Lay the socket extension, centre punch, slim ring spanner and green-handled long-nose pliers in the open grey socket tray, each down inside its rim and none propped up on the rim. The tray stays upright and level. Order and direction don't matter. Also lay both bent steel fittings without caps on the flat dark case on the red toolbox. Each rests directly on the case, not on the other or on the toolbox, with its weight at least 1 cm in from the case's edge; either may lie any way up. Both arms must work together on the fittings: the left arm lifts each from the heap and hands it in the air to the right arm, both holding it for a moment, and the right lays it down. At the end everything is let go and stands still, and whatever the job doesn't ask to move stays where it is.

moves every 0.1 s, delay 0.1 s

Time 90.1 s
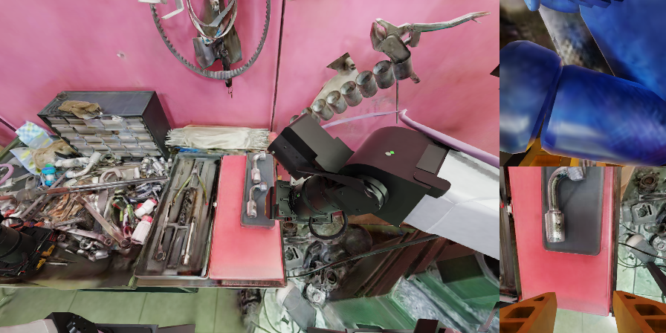C552 R517594298476593528597525501039 L365634282474597505516499599009

L503502498499499498491
L503502498499499498491
L503502498
L503502499
L503502499
L503502499
L503502499
L503502499
L502502499
L502502499
L502502499
L502502499
L502502499
L502502499
L502502499
L509488493498499498491
L516474488497498496491
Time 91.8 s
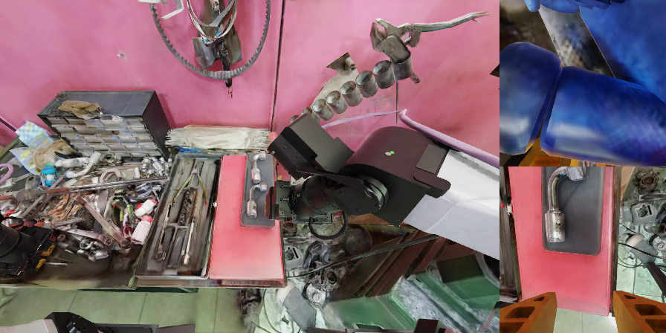C552 R517594298476593528597525501039 L366634282475597505515499599009

L520462486496498497491
L518452488
L520447497500502504491
L525446500501505505491
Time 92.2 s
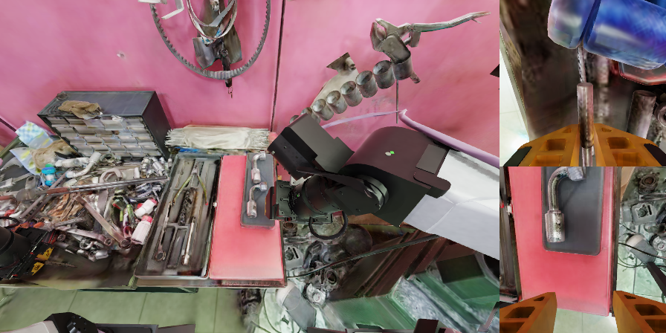C552 R517594298476593528597525501039 L372624279480598501515502599009

L537451507501510505491
L544456511502513506491
L552471514503524504491
L556483514504534502491
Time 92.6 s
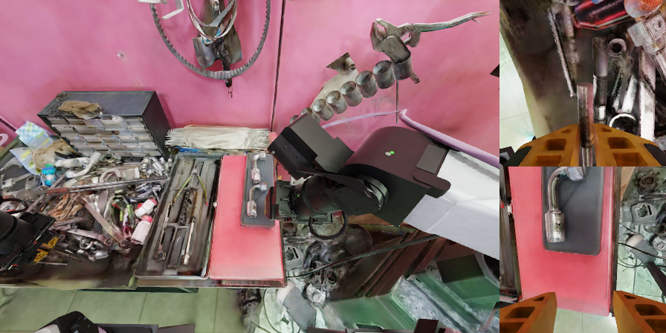C552 R517594298476593528597525501039 L385614283479598505530502595009

L557489515504535504491
L560493516504535505491
L564491524506535505491
L564487532510535505491
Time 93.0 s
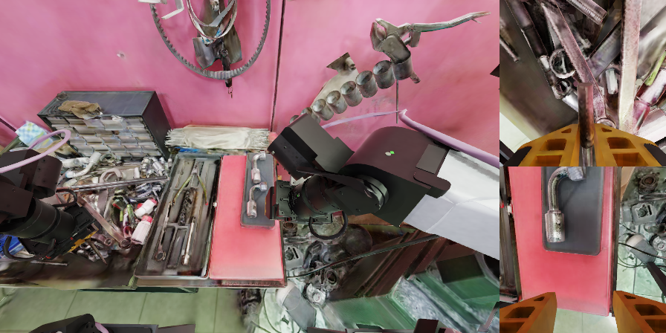C552 R517594298476593528597525501039 L410612290483597515570501571009

L565487533510536504491
L566487535510538503491
L561487534511536500491
L557489532512534497491
